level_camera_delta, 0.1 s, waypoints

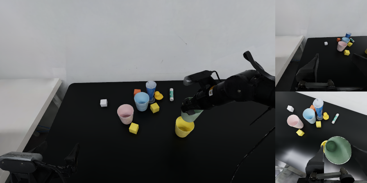R 190 433 305, -17 91 38, 92 1 38, 75. L -249 424 153, 9 35 93, 100 -2 -9, 100. Camera 629, -3 75 66, 100 4 0

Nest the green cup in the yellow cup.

R496506492501498500493 L500500500
